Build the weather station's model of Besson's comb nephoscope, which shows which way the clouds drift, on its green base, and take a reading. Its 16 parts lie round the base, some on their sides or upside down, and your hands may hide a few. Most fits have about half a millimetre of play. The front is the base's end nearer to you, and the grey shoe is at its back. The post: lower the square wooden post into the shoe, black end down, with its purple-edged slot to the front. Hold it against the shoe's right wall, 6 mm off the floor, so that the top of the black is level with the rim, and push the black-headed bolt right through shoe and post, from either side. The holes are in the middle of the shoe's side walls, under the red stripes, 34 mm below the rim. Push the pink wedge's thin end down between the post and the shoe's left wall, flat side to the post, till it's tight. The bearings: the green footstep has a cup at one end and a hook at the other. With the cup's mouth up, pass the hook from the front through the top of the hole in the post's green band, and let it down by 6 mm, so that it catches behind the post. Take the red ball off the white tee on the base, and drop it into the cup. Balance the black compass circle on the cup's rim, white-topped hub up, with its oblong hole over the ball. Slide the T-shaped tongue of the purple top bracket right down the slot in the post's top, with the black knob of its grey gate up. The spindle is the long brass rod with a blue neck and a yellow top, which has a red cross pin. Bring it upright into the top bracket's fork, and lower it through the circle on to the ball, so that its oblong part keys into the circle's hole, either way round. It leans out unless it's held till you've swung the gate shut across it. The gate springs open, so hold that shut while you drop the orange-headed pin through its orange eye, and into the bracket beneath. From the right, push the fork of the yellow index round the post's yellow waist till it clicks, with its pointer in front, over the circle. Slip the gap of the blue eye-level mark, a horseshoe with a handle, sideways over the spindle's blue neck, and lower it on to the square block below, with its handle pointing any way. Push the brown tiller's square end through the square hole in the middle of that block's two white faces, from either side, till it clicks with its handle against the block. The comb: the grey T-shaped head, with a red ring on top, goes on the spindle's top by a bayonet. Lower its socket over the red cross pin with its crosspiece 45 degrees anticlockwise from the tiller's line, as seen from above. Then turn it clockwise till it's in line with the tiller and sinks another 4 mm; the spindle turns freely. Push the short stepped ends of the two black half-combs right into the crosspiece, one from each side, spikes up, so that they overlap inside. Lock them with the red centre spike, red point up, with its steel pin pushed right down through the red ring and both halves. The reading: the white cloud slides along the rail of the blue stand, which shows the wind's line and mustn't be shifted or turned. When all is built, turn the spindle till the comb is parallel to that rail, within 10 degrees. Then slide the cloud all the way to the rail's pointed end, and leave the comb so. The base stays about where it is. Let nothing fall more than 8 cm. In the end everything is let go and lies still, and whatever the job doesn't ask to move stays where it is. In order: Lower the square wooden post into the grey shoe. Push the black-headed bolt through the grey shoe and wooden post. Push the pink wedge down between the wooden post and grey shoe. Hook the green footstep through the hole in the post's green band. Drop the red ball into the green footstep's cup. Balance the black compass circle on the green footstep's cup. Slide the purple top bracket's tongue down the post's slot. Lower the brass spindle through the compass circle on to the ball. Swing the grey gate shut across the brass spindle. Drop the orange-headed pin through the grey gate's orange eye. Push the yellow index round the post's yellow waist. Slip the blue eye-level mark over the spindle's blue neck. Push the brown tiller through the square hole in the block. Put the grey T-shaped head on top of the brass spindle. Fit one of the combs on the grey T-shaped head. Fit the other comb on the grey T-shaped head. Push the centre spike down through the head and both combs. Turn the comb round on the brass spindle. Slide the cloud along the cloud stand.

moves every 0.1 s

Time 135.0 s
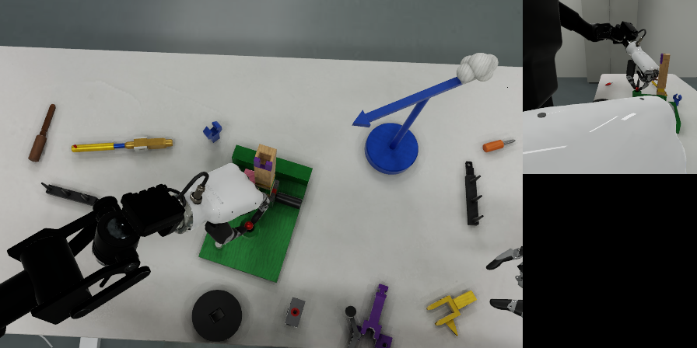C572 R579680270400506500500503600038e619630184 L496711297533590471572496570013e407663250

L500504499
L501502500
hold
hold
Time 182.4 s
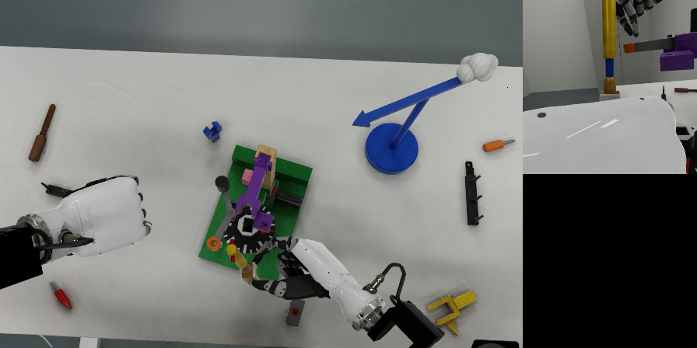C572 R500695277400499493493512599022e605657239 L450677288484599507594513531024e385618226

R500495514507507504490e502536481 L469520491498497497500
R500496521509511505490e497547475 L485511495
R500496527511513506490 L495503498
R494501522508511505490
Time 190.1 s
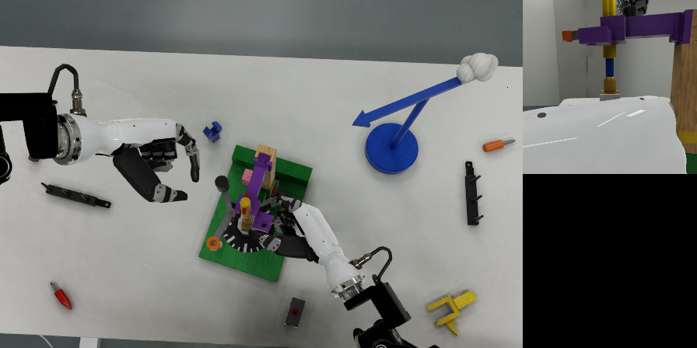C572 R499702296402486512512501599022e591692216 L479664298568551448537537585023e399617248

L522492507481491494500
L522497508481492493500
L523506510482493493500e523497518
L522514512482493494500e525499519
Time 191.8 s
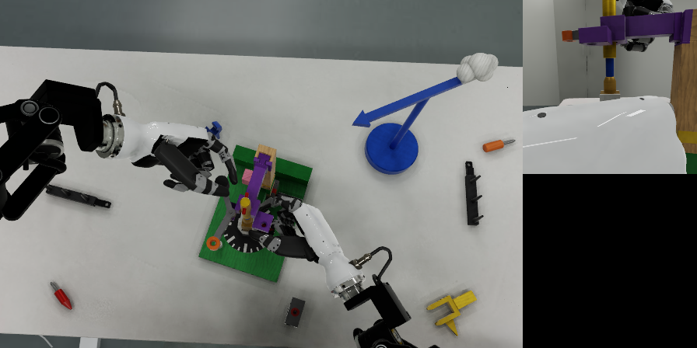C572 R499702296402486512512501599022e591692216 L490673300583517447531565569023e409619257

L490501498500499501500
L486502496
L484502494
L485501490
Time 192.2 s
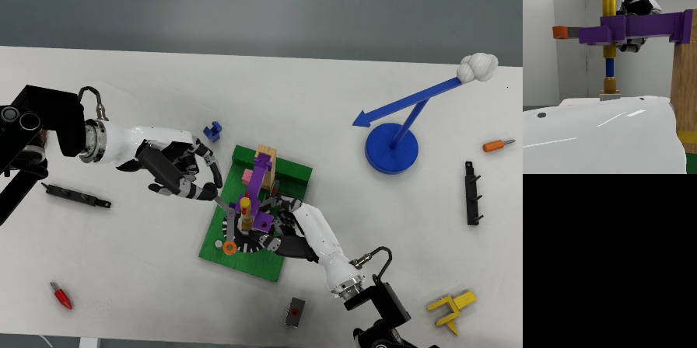C572 R499702295402486512512501599022e591692216 L485673298583518447530565569023e406619254

L486501487
L488502486
L491501485
L495501486
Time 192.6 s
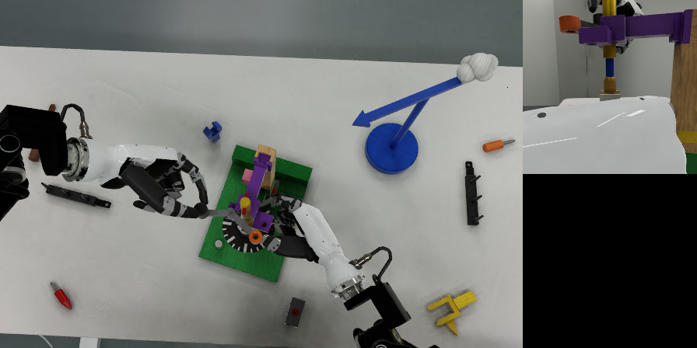C572 R499702295402486512512501599022e591692216 L481674292583518447530566569023e401618250

L497501488
L499501490
L499501492
L500500495
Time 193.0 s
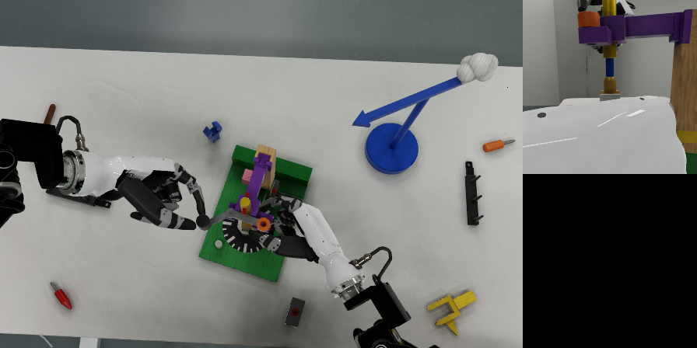C572 R499702296402486512512501599022e591692216 L480674289583518448530565570023e398617247

L500500498
hold
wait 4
R500500500500500499520
R500500500500500499520
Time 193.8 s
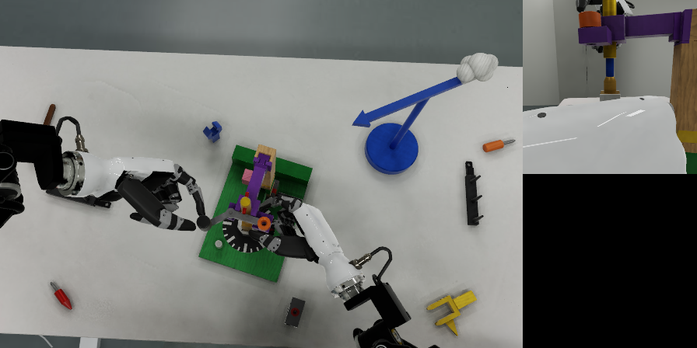C572 R499702296402487513513501599025e591692216 L480674289583518448530565569023e398617247

R500500500500500500514
R500498500500500500505
hold
hold
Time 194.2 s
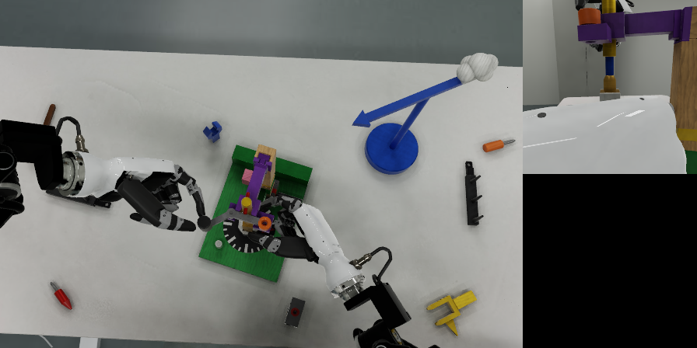C572 R499702295402487513513501599029e591692216 L480674289583518447530566569023e398617247

hold
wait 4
L500500499
L501500498
L501500498
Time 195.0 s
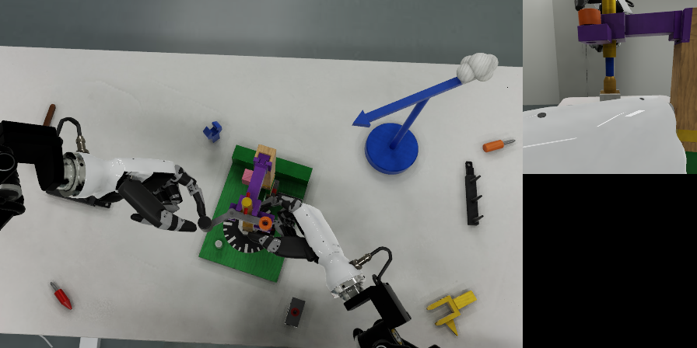C572 R499702295402487513513501599029e591692216 L480674288583518448530565569023e398617247

hold
hold
hold
R505499500
R511497499
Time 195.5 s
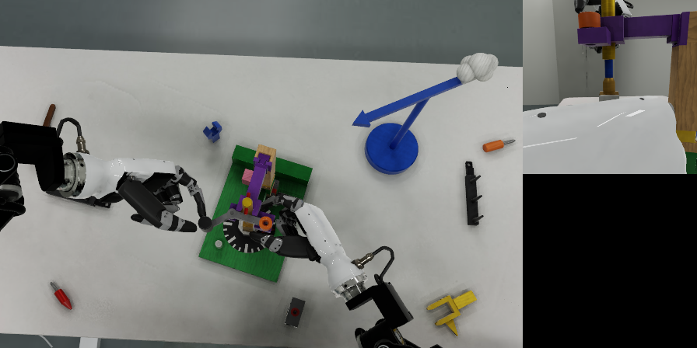C572 R501701296402487513513501599029e593691216 L480674288583518448530565570023e398617247

R515496498
R518497497
R520500499501500497500
R522503501501501494500
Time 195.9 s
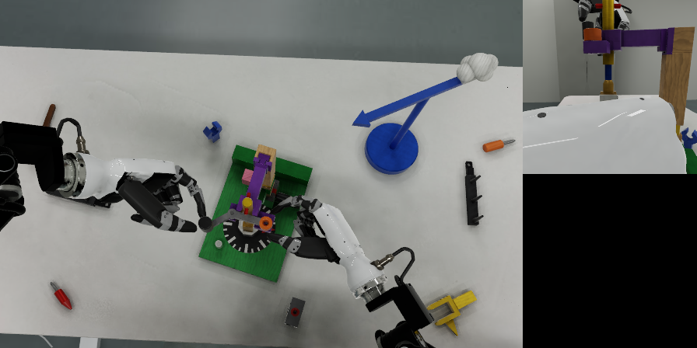C572 R508700295401489513513500599029e598688213 L480674288583518448530565570023e398617247

R526507505503502488500
R529511508505502483500
R533511511507501480500
R536510511507501478500
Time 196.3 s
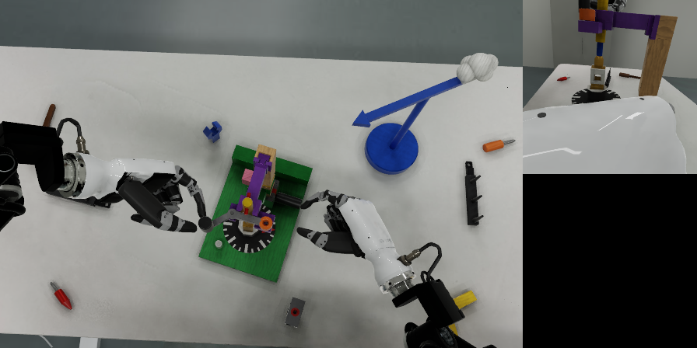C572 R520704298402514515514489598029e605681214 L480674288583518448530565570023e398617247

R537509512508501478500
R536508512508500478500
R537508513508500478500
R537507514508499478500
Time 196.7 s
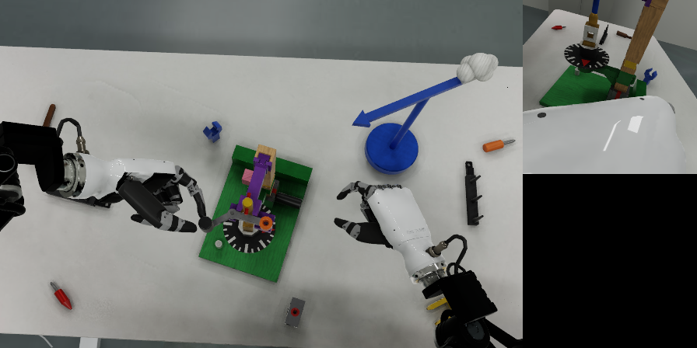C572 R535706302411542518508474596029e611672214 L480674288583518448530565569023e398617247

R539508515507499478500
R540508516507499478500
R541508517506499477500
R542507518505498477500
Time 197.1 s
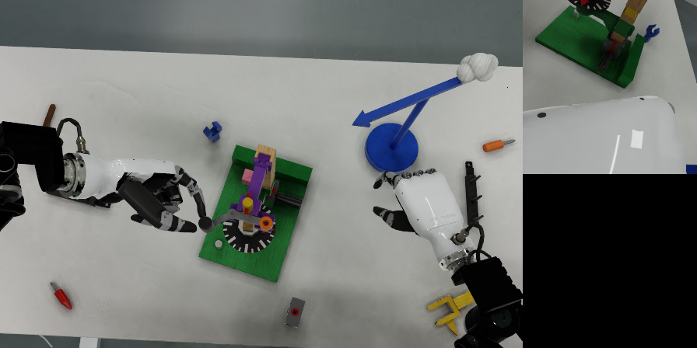C572 R551710308429568521495466594029e615665216 L480674288583518448530565569023e398617247

R546506521505499478500
R550506524504500477500
R553506525502500477500
R555504527501501479500
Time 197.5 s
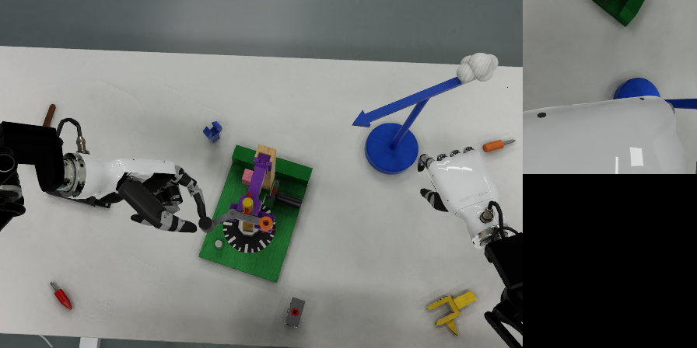C572 R571713317455587522482467593029e616659218 L480674288583518448530565569023e398617247

R556504528499502480500
R556504528498502481500
R554504529497503483500
R552507529495503485500
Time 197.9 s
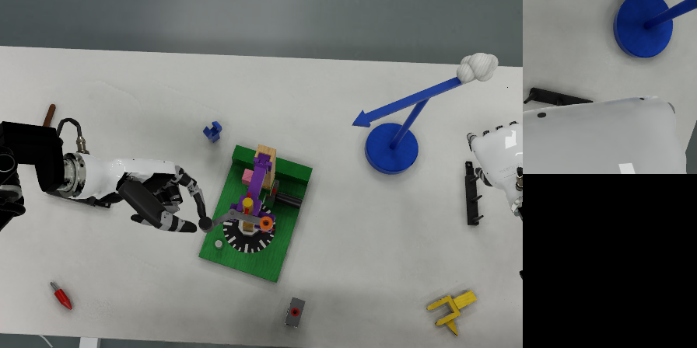C572 R595716327481597518478478595029e615656225 L480674288583518448530565569023e398617247

R534508524493502490500
R519508519493501494500
R511510517493499495500
R513511517493500495500
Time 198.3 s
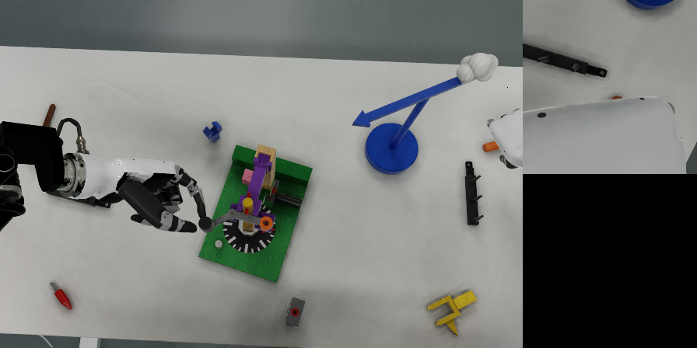C572 R605720333491599508477490597029e610656233 L480674288583518448530565569023e398617247

R503513516491499496500
R493515513489497497500
R489508510494497499500
R492501506
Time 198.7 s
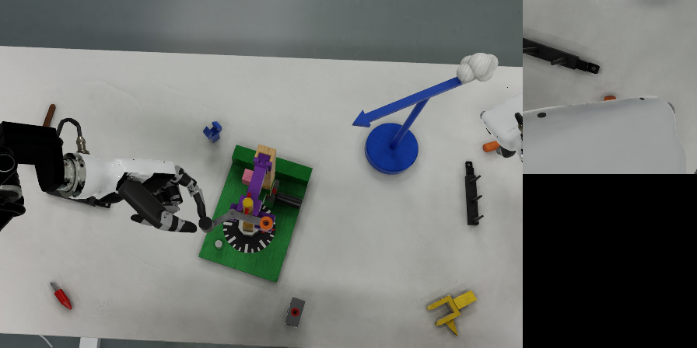C572 R606725338495600496475503597029e601657244 L480674288583518448530565569023e398617247

R498500501
hold
hold
R500507499
R500513498
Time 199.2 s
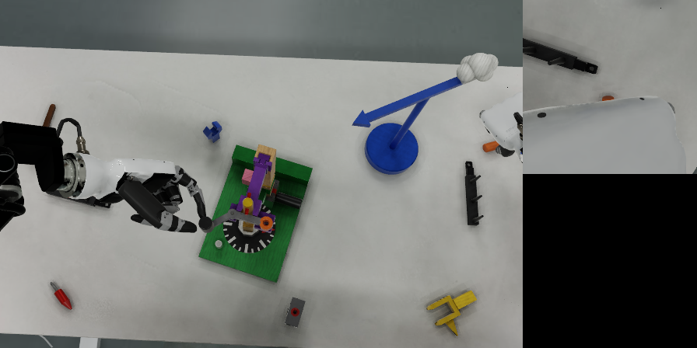C572 R606726339496600496474503597029e600657244 L480674288583518448530565569023e398617247

R499517497
R499516498
R499513499
R499512499
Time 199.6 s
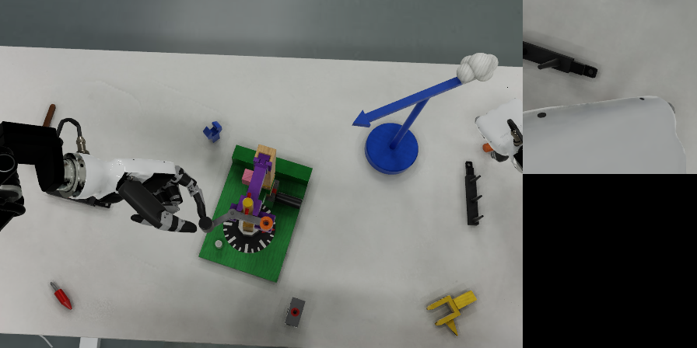C572 R606731338496600496475503597029e598660245 L480674288583518448530565569023e398617247

R499511498
R499510498
R499506499
R499503499
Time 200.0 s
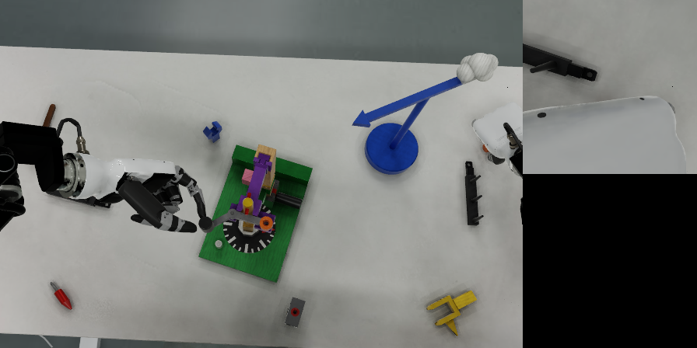C572 R606734338496600496475503597029e596662246 L480674288583518448530565569023e398617247

hold
hold
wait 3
R500500500501500500467
R500500500501500500467
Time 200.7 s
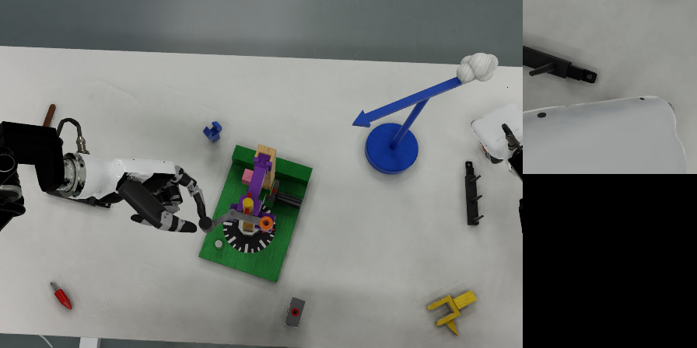C572 R605735338496600496474502597015e596662245 L480674288583518448530565569023e398617247

R501500500500500500491
R501499500500500500491
R500499500500500500491
hold
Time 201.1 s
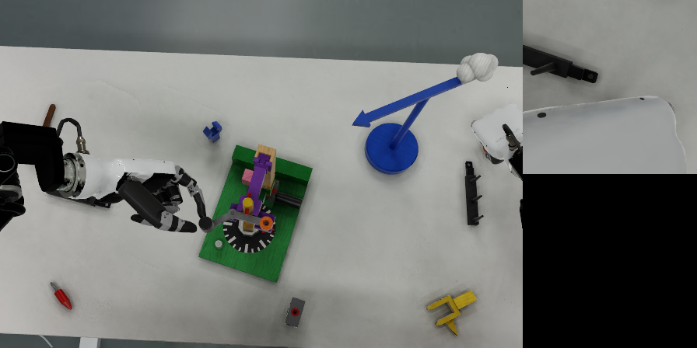C572 R605735338495600496474503597015e596662245 L480674288583518448530565569023e398617247

hold
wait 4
R500495500
R500489501
R500483501
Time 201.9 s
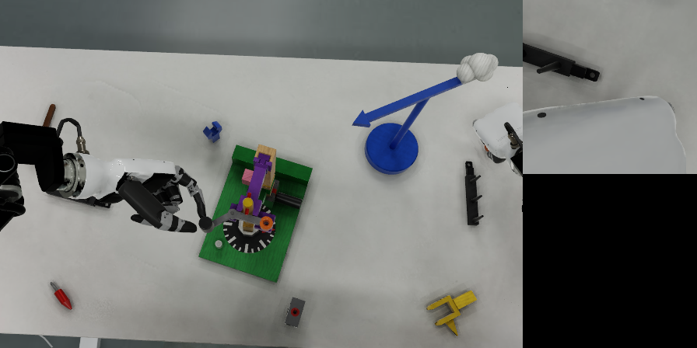C572 R606733337496600495474503597015e598661245 L480674288583518448530565569023e398617247

R500481501
R497480501502501503491
R492479500502501506491
R482477495503501511491
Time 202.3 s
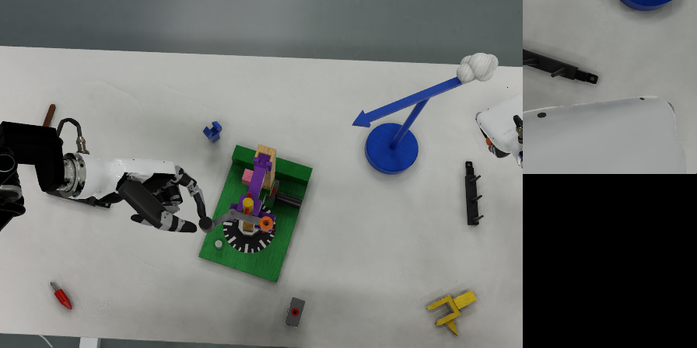C572 R602723338488599498475499597015e603657241 L480674288583518448530565569023e398617247

R473475493504502516491
R467473486503502518491
R462470481502502520491
R461470477500501520491e519490478
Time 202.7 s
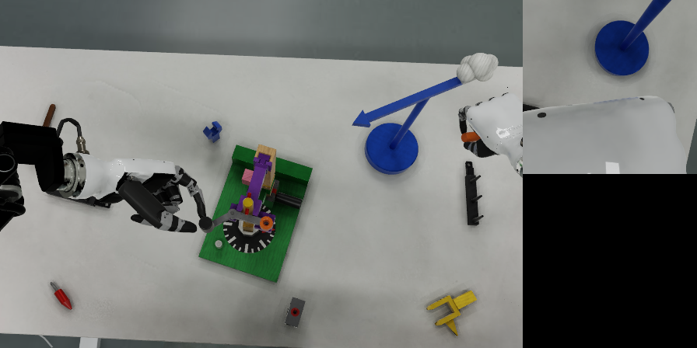C572 R585710333460591504480487597015e610654233 L480674288583518448530565569023e398617247

R461472474499500519491e516490480
R461469474499500517491
R460472472497500517491
R459474471495499517491
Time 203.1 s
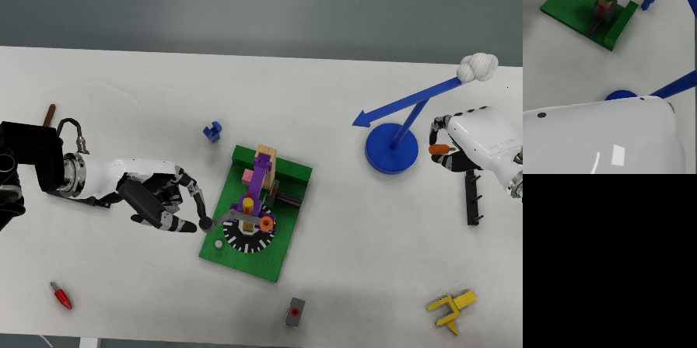C572 R567697323436577503485484597015e615652226 L480674288583518448530565569023e398617247

R459475471494499517491
R459473472494498517491
R458473473494498517491
R458471475493498517491
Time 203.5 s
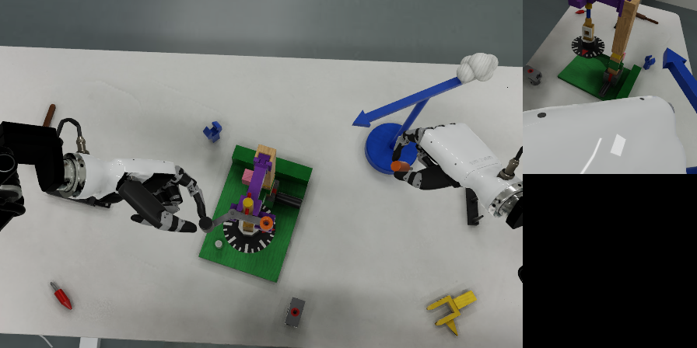C572 R549685312418557496487488598015e616651223 L480674288583518448530565569023e398617247

R457469476492497518491
R457467478492495518491
R456466479492494518491
R455465481493492518491
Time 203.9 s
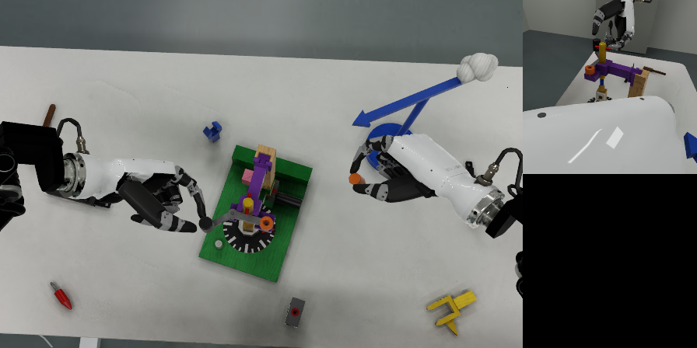C572 R531671304406531484482496598015e615653225 L480674288583518448530565569023e398617247

R454465481493490517491
R453470479493487516491
R453473478494484516491
R460483480494485512491
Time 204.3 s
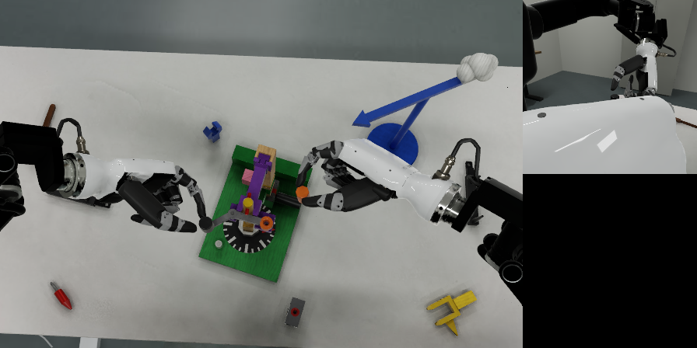C572 R513660296407507465464499593015e610657233 L480674288583518448530565569023e398617247

R467492482495486509491
R477497486496489506491
R484501491497492504491e491503509
R491505495498496503491
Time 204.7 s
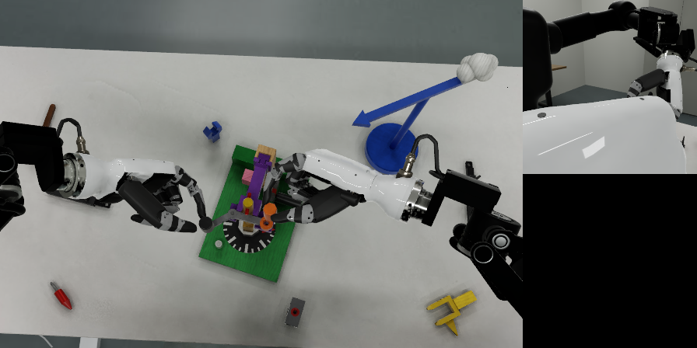C572 R504660291413498452452501587015e605659238 L480674288583518448530565569023e398617247

R495508498
R497507499
R498502499
hold
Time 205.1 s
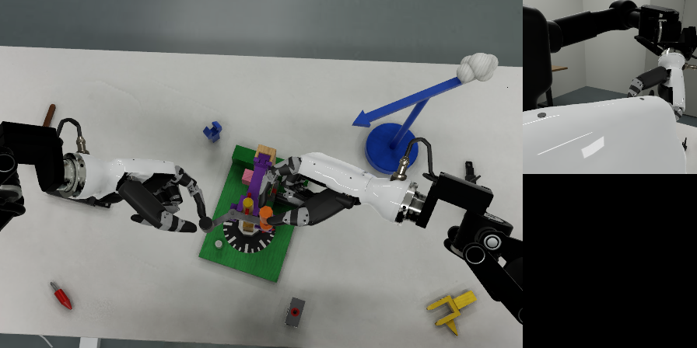C572 R503662291413497451451501587015e605660238 L480674288583518448530565569023e398617247

hold
R500501500501500501491
R500503499502499501491
R500504499
R500504500
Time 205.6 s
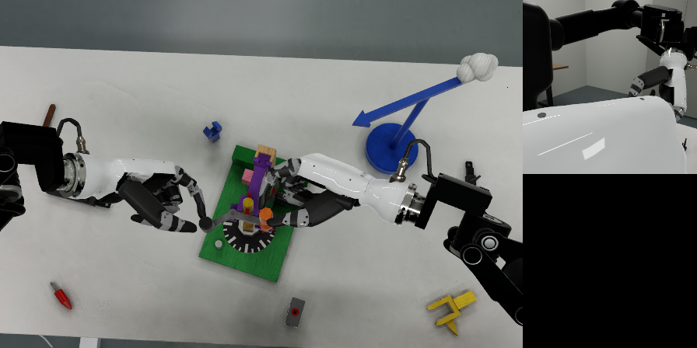C572 R503662290413497451451499587015e605661238 L480674288583518448530565569023e398617247

R500505500
R500506500
R500506501
R500506501
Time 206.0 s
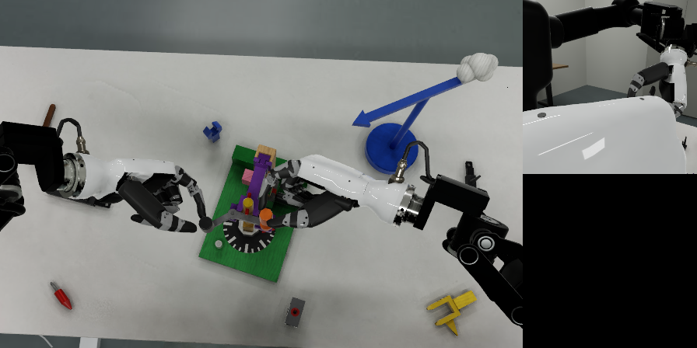C572 R503664291413497451451499587015e604662237 L480674288583518448530565569023e398617247

R500504500
R500503499
hold
hold
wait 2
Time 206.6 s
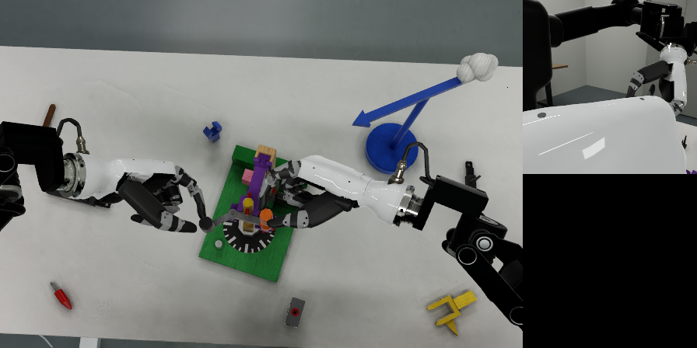C572 R503665291413497451451499587015e604662237 L480674288583518448530565569023e398617247

R500502500
R500504500
R500505500
R500505500
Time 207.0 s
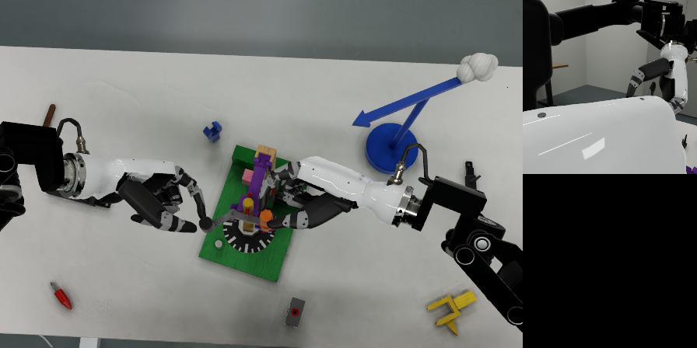C572 R503666291413497451451499587015e604663237 L480674288583518448530565569023e398617247

R500504500
R500504500
R500503500
hold
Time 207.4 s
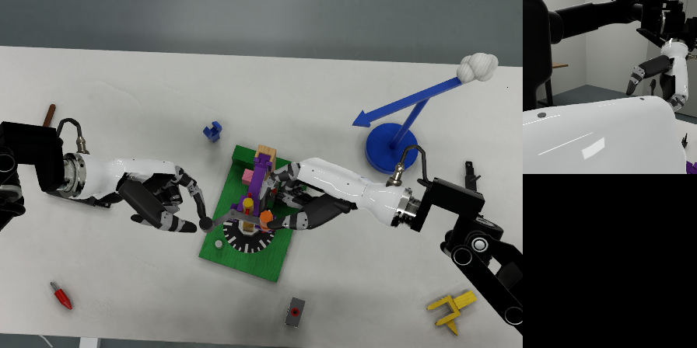C572 R503668291413497451451499587015e604663237 L480674288583518448530565569022e398617247

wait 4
R500502500
R500504500
R500505500
R500505500
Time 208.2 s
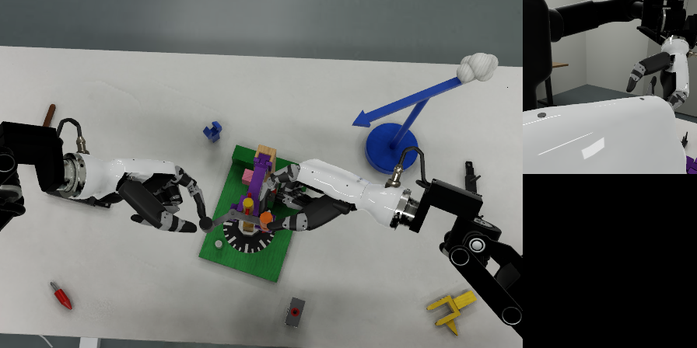C572 R503669291413497450450499587015e604664237 L480674288583518448530565569022e398617247

R500504500
R500504500
R500503500
R499502500
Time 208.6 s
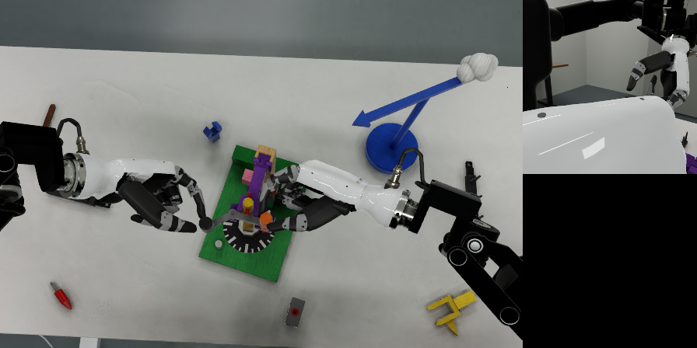C572 R503670291413497450450498587015e604665236 L480674288583518448530566569022e398617247

R500502500
R500502500
R500502500
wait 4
R500501500500500500521
R500501500500500500521
R500501500500500500510
R500495502
